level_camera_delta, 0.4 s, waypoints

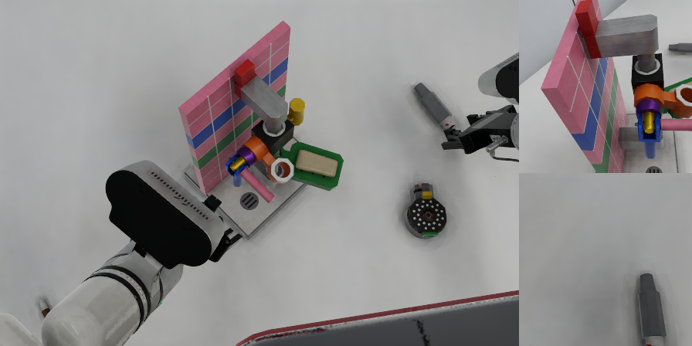R 289 793 370, -26 87 43, 85 -1 53, 34. L -55 659 212, 30 73 62, 79 18 -59, 0. Camera 831, 0 93 36, 100 0 0

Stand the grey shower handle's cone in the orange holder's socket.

R483495526500500500501 L500500500
